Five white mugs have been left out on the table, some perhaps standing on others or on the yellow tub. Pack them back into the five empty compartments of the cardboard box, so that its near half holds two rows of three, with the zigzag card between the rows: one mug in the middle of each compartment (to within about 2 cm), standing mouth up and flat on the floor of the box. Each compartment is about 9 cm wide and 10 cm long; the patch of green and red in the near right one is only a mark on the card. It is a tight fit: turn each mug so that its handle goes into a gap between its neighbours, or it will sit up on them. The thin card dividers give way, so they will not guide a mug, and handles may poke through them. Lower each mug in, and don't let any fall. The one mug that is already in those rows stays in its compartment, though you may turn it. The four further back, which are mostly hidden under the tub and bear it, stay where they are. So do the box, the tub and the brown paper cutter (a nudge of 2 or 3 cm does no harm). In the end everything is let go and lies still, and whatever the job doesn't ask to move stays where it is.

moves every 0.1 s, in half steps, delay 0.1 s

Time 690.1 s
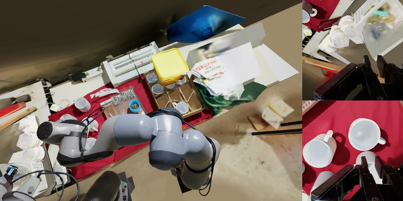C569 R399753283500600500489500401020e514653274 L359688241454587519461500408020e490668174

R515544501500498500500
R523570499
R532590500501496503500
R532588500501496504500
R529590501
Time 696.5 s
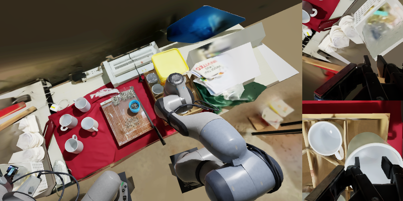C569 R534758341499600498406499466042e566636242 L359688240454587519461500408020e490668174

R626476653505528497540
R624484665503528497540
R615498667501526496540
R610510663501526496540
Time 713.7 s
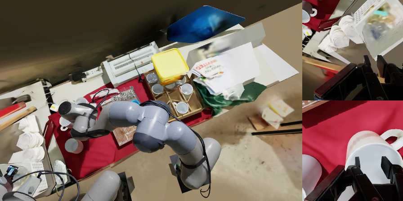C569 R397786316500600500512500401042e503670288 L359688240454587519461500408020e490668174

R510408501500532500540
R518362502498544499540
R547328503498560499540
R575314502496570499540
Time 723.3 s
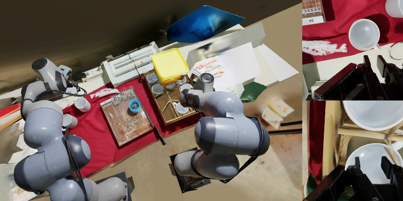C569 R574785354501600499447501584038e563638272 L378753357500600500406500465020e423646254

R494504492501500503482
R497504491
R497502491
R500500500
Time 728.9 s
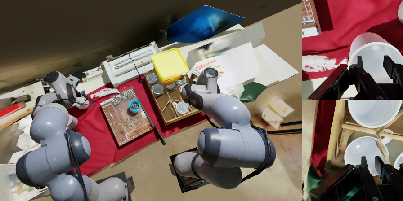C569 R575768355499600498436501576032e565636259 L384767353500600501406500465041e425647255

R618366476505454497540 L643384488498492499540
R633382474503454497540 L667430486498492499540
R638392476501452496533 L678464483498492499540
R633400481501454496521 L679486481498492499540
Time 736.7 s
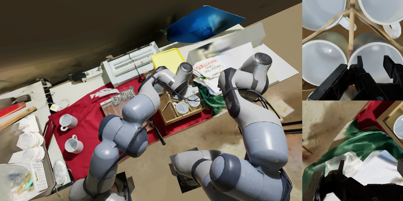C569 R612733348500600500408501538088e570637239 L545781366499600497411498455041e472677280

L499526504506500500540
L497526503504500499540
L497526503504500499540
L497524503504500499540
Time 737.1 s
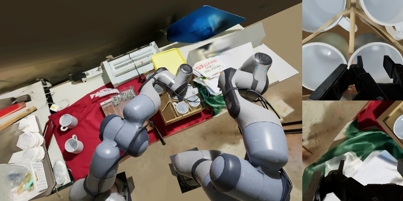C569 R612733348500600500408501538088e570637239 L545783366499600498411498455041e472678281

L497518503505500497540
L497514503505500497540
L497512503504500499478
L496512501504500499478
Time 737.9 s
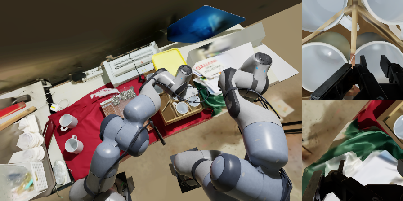C569 R612733348500600500408501538088e570637239 L545785367500600500410500455019e473678281

L494504494
L496498494
L500500500
L500500500
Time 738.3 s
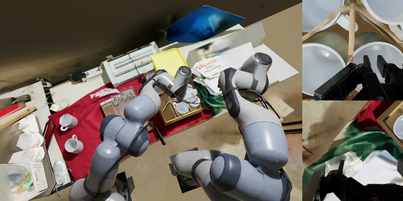C569 R612733348500600500408501538088e570637239 L545786366500600500410500455020e473678281

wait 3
L502482501
L502462501
L498430499
L493406496
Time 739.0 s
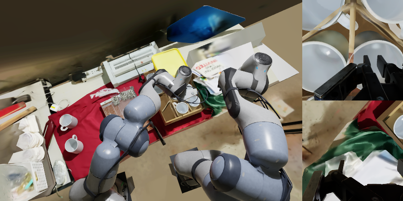C569 R612733348501600500408501538088e570637239 L545783367500600502410501455020e472676280

L470410484496498501500
L448426472494496498500
L408454453492494497500
L371474438492494497500
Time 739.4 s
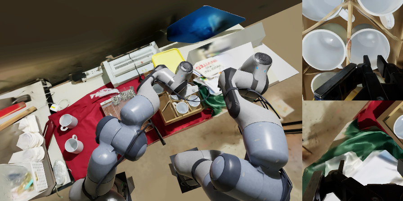C569 R612733348501600500408501538088e570637239 L540771367498600503411500454020e468668275

L346484432493494496500
L333484426493496496500
L327480424494498494500
L328476426496498494500
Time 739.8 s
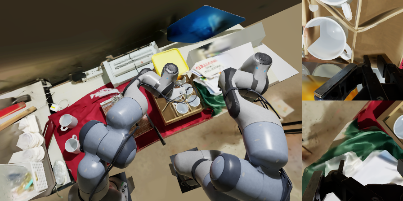C569 R612733348501600500408501538088e570637239 L516769360497600501414498449020e458656267

L333474432497498495500
L337474438
L341476445498500493500
L342476450498500493500
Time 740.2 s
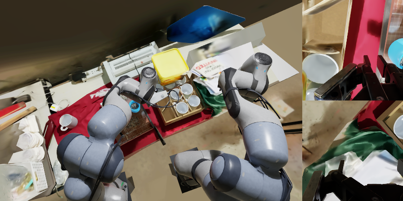C569 R612733348501600500408501538088e570637239 L489767352497600500416497446020e450646255

L342476454500500494500
L345476459500500494500
L346476462501500492500
L348476462501500492500
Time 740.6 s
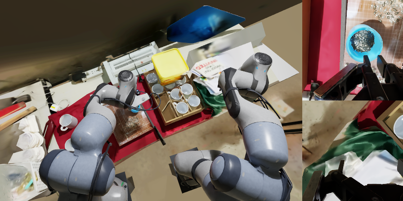C569 R612733348501600500408501538088e570637239 L462764346497600499417497444020e444641245

L349476467503500492500
L349476467502500494500
L350476469502500494500
L351476472502500494500
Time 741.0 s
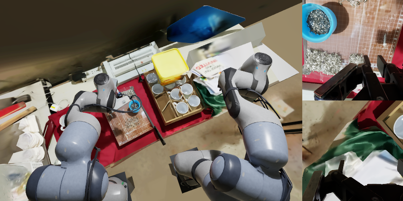C569 R612733348501600500408501538088e570637239 L436762341497600499419497441020e440638238

L351476472503500492500
L351476474503500492500
L351476474502500494500
L351474474500500494500
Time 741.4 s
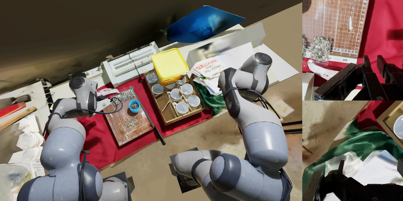C569 R612733348501600500408501538088e570637239 L410760336497600500422498438020e436637234

L350474476500500494500
L347472479500500494500
L346472483500500494500
L344472486498500493500
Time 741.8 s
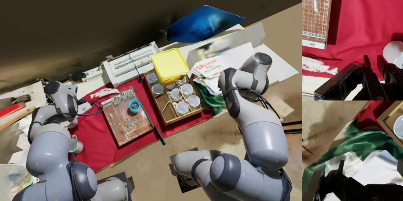C569 R612733348501600500408501538088e570637239 L385757329497600501424498435020e432637233

L347478491498502493500
L351484499498502493500
L379492508498502493500
L407498513496504492500
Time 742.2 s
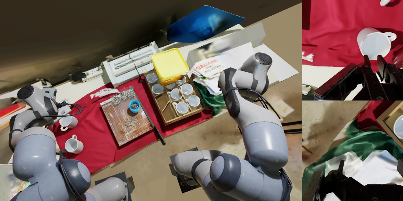C569 R612733348501600500408501538088e570637239 L362753323497600501426498433020e428638234

L447500520496506492500
L477502526499506491500
L493500527499506491500
L501500523501508492500
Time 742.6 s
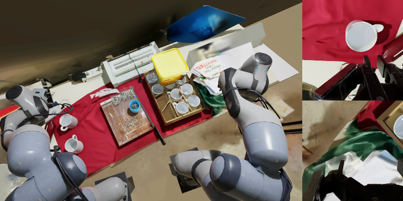C569 R612733348501600500408501538088e570637239 L356753323497600500427498432020e425640238

L501498522501508492500
L501498522501508492500
L498498518499506496500
L495500515
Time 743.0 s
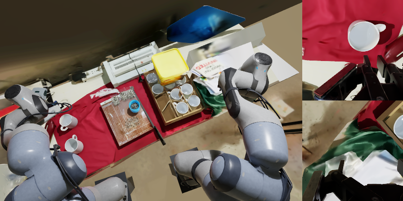C569 R612733348501600500408501538088e570637239 L356753325499600500425500434020e425640239

L497502509
L499502504
hold
L501498496
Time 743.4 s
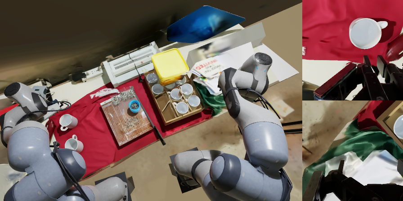C569 R612733348501600500408501538088e570637239 L355754327500600499424500435020e424641241

L501496496
L503496497
L503496497
L503496497
L503496497
L503496497
L503496497
L503496497
L503498497
L503500497
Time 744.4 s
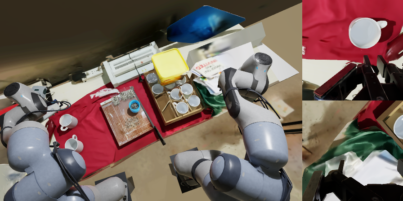C569 R612733348501600500408501538088e570637239 L355753327500600500425500434020e424641240

L503502497
L503504497
L503502497
hold
hold
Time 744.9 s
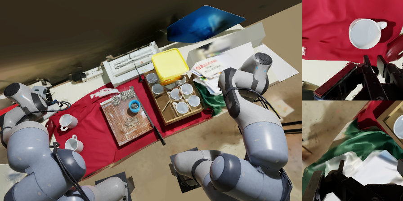C569 R612733348501600500408501538088e570637239 L356753326500600499424500434020e424641240

hold
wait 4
L504522495500504500500
L509542490500508500500
L516568484500512500500
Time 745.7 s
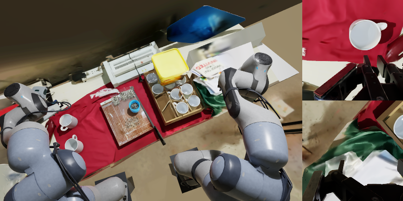C569 R612733348501600500408501538088e570637239 L357755325500600499424500435020e424640240

L519586481502516501500
L518586483502514501500
L512592489502512501500
L506590496502510501500
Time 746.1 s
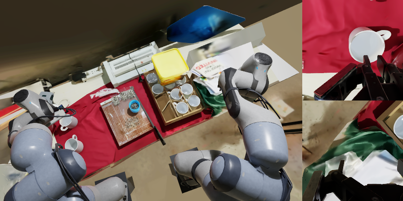C569 R612733348501600500408501538088e570637239 L360765321500600499420499440020e424641241

L501574504502508501500
L496570507
L492562510
L490556511
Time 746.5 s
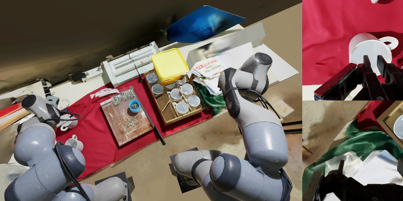C569 R612733348501600500408501538088e570637239 L362775320500600499418499442020e422642244

L490550511
L490544511
L490540511
L491536510
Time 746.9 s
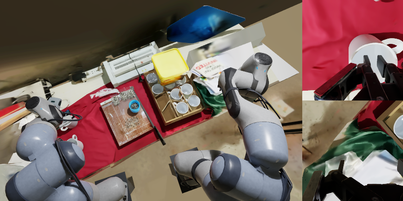C569 R612733348501600500408501538088e570637239 L362780320500600499418499442020e421644247

L491534510
L491534510
L491532510
L491528510
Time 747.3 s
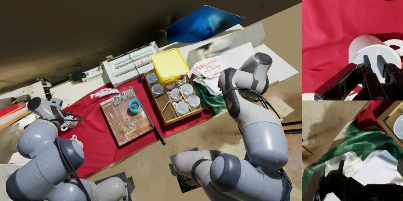C569 R612733348501600500408501538088e570637239 L362783320500600499418499442020e420645249

L491522508
L489518507
L489514507
L489514509503502499540
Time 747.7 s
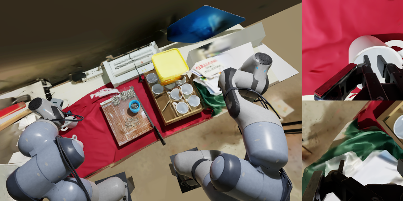C569 R612733348501600500408501538088e570637239 L362784320500600499418499442020e420645250

L489514509503502499540
L491512508502500501540
L491510508500500500540
L496506505500500500540
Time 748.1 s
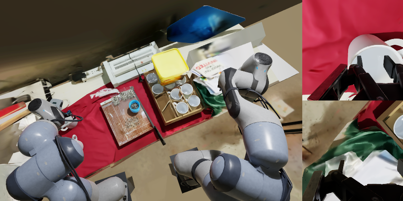C569 R612733348500600500408501538088e570637239 L361785321500600500418500443042e419646250

L496506505500500500540
L496506505500500500540
L496506505498500499540
L496506505498500499540
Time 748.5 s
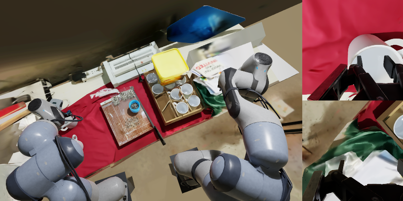C569 R612733348500600500408501538088e570637239 L361785321500600500418500443042e419646251

L497506503498500499540
L500506500498500499540
L501504498498500499540
L501504496498500499540
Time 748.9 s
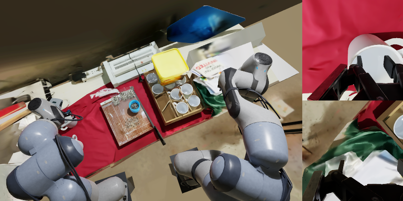C569 R612733348500600500408501538088e570637239 L360785322500600500418500443043e419646250

L501504496498500499540
L501504496498500499540
L501504496498500499540
L501504496498500499540
L501504496498500499540
L501504496498500499540
L501482496498498499540
L501462496498498499540
L515416499498496499540
L529372501498494499540
L563348506500490500540
L596338509499488502540
L640362509499488504540
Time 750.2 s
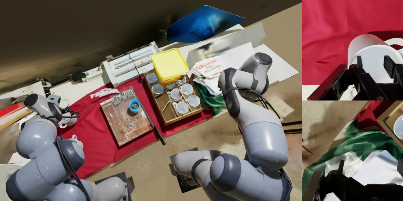C569 R612733348500600500408501538088e570637239 L365773326502600500420502441043e423643246

L668392507498488506540
L685424502498488506540
L688444499498488506540
L682450497498488506540
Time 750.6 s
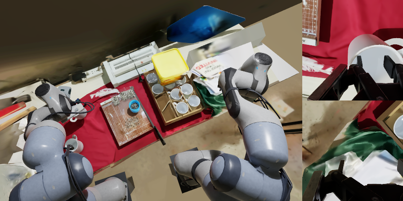C569 R612733348500600500408501538088e570637239 L391763333503600501422503437043e431639238

L676448497497488508540
L669446497497488508540
L667442498497488508540
L664442500499488508540
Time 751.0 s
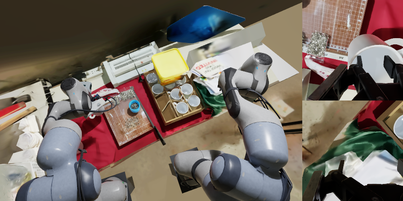C569 R612733348500600500408501538088e570637239 L419760337504600500425503434043e437638235

L663442503499488508540
L662442507499486508540
L660440513499486508540
L659440517499486508540
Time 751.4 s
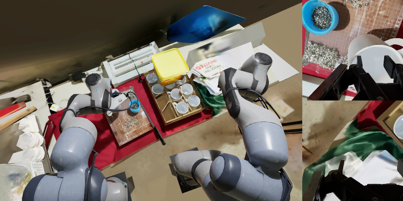C569 R612733348500600500408501538088e570637239 L447756340503600500428502431043e442637234

L657444522499486508540
L657450529499486508540
L656454533499486508540
L654458536499486508540
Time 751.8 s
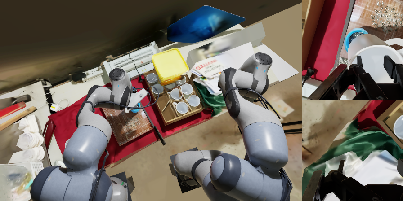C569 R612733348500600500408501538088e570637239 L475751344504600500431503427043e445638238

L654458538499488510540
L653458540499488510540
L654458543501486511540
L650474543501486511540
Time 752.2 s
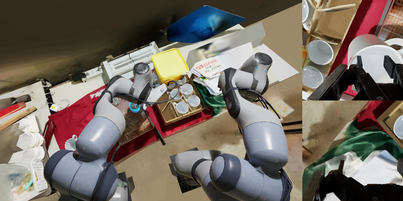C569 R612733348500600500408501538088e570637239 L501748348505600499434502425043e450642247

L644490543503484511540
L611524539503486511540
L582548533503486511540
L541556524503488511540
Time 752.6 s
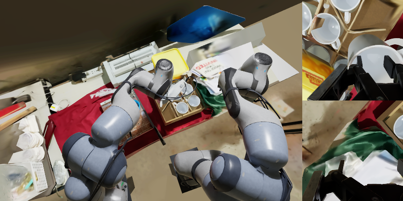C569 R612733348500600500408501538088e570637239 L523752352504600498438501422043e455649259

L512552521505488510540
L494522519508492509540
L486494516510494509540
L485470514511494510540
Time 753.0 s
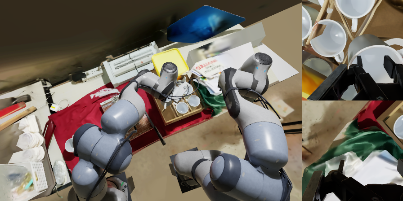C569 R612733348500600500408501538088e570637239 L526764353504600494440498420043e458654266

L487460513511496510540
L488460511511496510540
L487462508511496510540
L487466502510496509540
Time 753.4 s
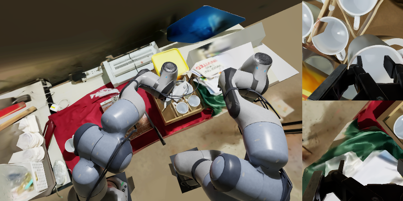C569 R612733348500600500408501538088e570637239 L526762355503600497441500419043e458654266

L487474496506498508540
L488484492503498505540
L489498490499500504540
L490506492497500501540
